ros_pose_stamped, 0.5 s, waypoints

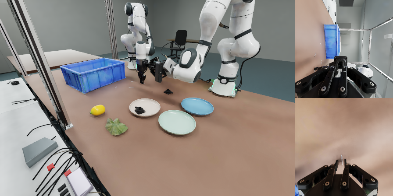R 285 -98 18, -1 0 -100, 38 92 0, 27. L 431 109 246, 1 -100 0, 0 0 100, 18. Camera 1082 696 479, -64 -59 -49, -67 74 0
right_pose: {position: {x: 0.2848, y: -0.0977, z: 0.0176}, orientation: {x: -0.196, y: -0.981, z: 0.000, w: 0.004}}
right_gripper: {position: 0.0269}
left_pose: {position: {x: 0.4306, y: 0.1094, z: 0.2463}, orientation: {x: 0.705, y: 0.004, z: 0.001, w: 0.709}}
left_gripper: {position: 0.0178}

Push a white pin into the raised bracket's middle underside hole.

right_pose: {position: {x: 0.2888, y: -0.0963, z: 0.0111}, orientation: {x: -0.195, y: -0.981, z: -0.001, w: 0.002}}
right_gripper: {position: 0.0249}
left_pose: {position: {x: 0.4306, y: 0.1097, z: 0.2462}, orientation: {x: 0.707, y: 0.005, z: 0.001, w: 0.708}}
left_gripper: {position: 0.0000}
